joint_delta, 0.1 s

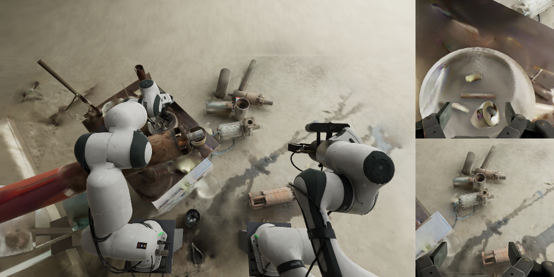R joints -2 -65 -10 -162 -6 127 -7, 351 -368 410, 50 0 -86, -1 -100 -1, 89. L joints -6 38 6 -102 -6 139 25, 657 304 52, 0 -1 -100, -37 -93 1, 81. Camera 55 -12 1121, 41 2 -91, 2 -100 -2

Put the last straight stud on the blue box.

L499510500509505502489499
